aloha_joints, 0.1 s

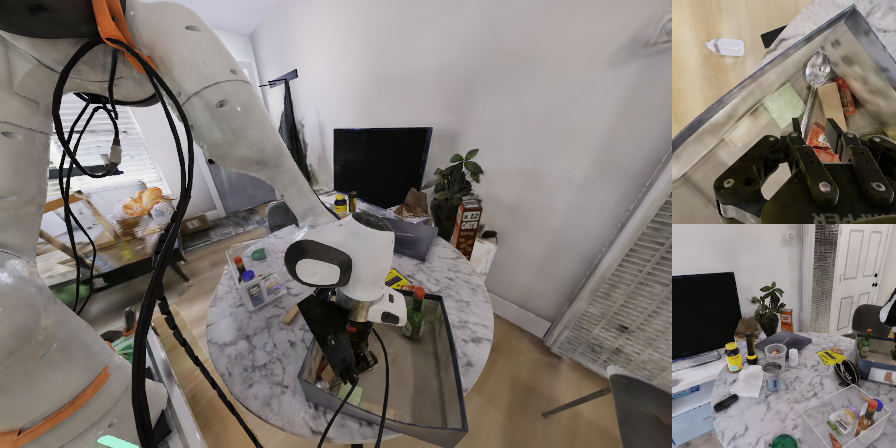R joints 9 27 -41 -138 28 145 -36, 337 -266 82, -20 6 -98, 33 94 -1, 33. Camera 156 -430 567, 66 59 -47, 63 -77 -8
[0.159, 0.468, -0.719, -2.416, 0.484, 2.536, -0.635, 0.37]

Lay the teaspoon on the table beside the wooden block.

[0.155, 0.468, -0.713, -2.418, 0.492, 2.539, -0.639, 0.36]
